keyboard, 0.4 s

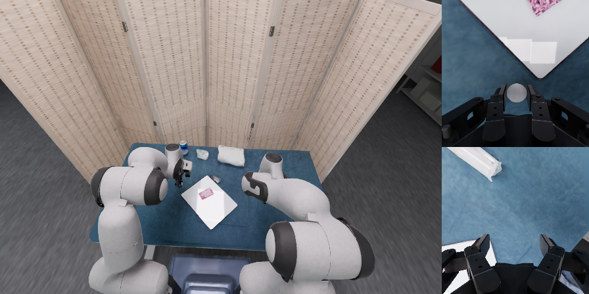R 242 954 532, 0 100 0, 51 0 -86, 70. L -222 1063 678, 0 100 -1, -3 -1 -100, 28. Camera 1132, 2 73 68, 100 -3 0

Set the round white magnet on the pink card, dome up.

L> d96 s21 x19
